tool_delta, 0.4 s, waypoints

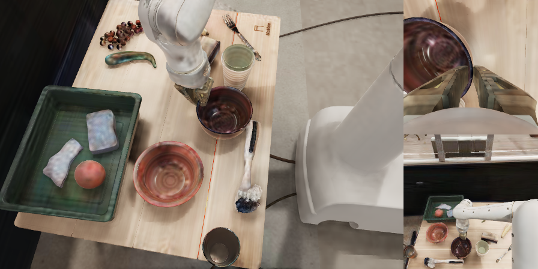R -7 689 455, 17 98 -6, -93 18 33, 7. Camera 760, 0 89 46, 100 0 0

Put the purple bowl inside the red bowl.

R519494446500501507493
